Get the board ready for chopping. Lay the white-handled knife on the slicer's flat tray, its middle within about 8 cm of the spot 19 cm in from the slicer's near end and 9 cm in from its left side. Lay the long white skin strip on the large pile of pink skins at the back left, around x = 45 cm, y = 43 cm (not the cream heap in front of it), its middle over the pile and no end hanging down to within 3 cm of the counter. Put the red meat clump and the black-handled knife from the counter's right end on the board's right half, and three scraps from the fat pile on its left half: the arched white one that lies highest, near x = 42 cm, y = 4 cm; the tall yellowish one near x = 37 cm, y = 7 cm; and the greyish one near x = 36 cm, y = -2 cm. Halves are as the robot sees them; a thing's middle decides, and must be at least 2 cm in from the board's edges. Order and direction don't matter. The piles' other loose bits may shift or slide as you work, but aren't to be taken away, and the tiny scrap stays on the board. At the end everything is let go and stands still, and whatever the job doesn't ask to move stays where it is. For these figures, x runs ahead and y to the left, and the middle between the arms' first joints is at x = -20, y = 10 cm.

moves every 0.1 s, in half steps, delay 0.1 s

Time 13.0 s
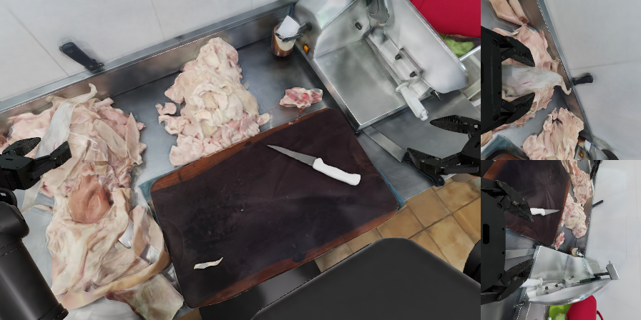C569 R604659324443559558570497571095e620638208 L384670325508560580599502489071e433634209

L500490496500500500523
L500480494500500500512
L499460482
L496450472
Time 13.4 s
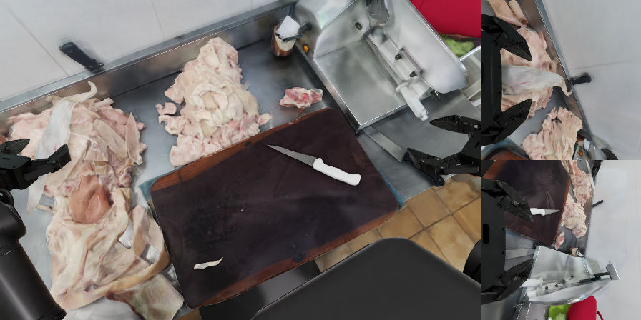C569 R604659324443559558570497571095e620638208 L385667324508560580599502488095e432634208

L491436455
L492432442
L491442444
L494456452
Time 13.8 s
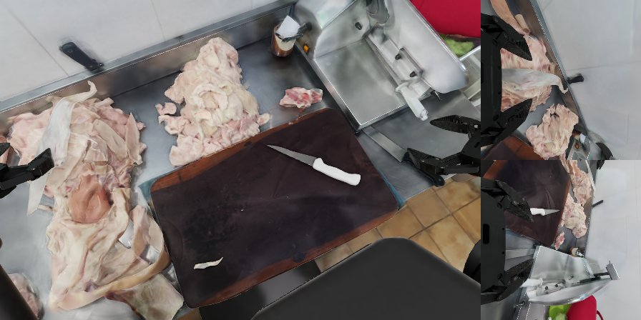C569 R604659324443559558570497571095e620638208 L384655315508560580599502488095e429633202

L496480472
L496494490
L501504498
L501504498
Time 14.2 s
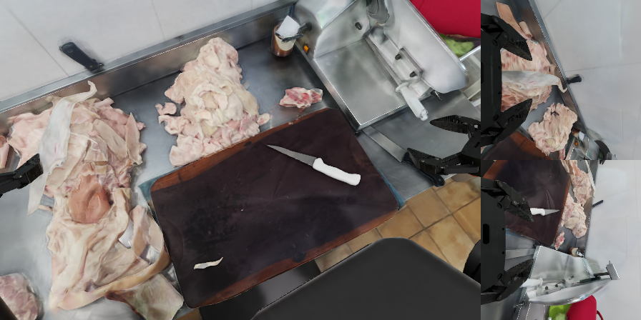C569 R604659324443559558570497571095e620638208 L383650310508560580599502489095e428632199

L501504498
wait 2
R509518504495500496500e509496504
R532568507483500489500e534484517
R563628505469500476500e561470530
